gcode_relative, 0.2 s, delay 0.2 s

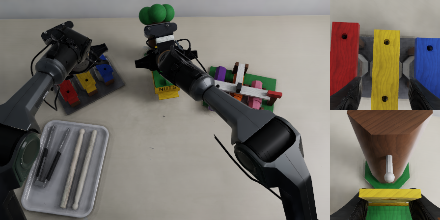R 498 5 132, 65 12 -75, 18 -98 0, 44. L 460 239 134, 34 21 -92, 53 -85 0, 51. Camera -2 1 856, 41 0 -91, 0 -100 0

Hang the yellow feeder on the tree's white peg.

T1 G91 G1 X1.9 Y0.1 Z0.0 A0.0 B0.0 C0.0 S29.8
T2 G91 G1 X0.0 Y0.0 Z0.0 A0.0 B0.0 C0.0 S52.0
